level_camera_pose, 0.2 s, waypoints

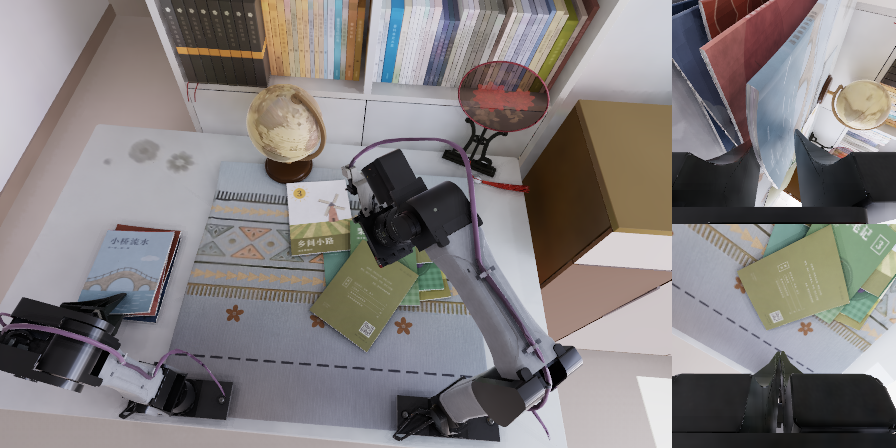R 93 683 329, -24 92 32, 86 5 51, 0. L -471 914 317, 10 51 86, 0 -86 51, 30. Camera 966, 2 87 50, 100 -2 0
R523671332476592532586505551000 L382728329510551586500414551030

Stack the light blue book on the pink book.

R525670333480592534586500551000 L381731323506560580503420560030
